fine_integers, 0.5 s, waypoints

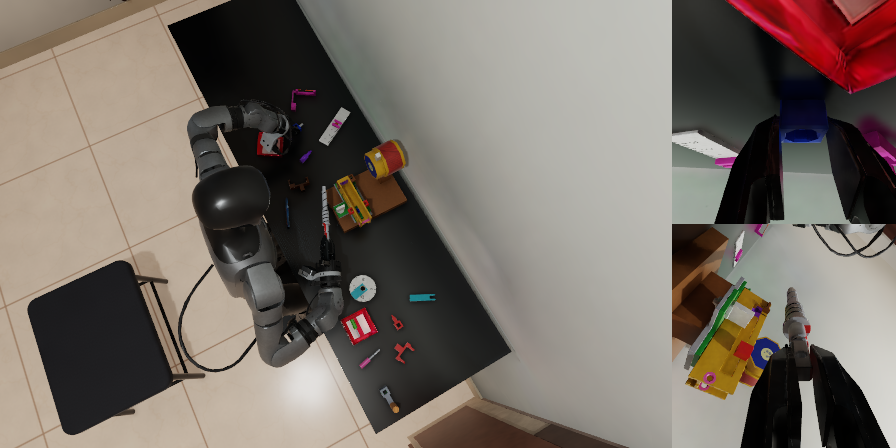R 187 -56 123, 38 92 1, -54 21 82, 10. L 262 343 17, 48 14 -87, -28 96 0, 26. Camera 87 -322 1257, 12 25 -96, 90 -44 0
18716,-5585,12295,-2033,18186,16197,993,26243,34307,1749,-3683,25975,940,2599

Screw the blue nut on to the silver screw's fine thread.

18715,-5583,12294,-2013,18185,16175,0,26125,34181,4449,-3587,26059,899,0
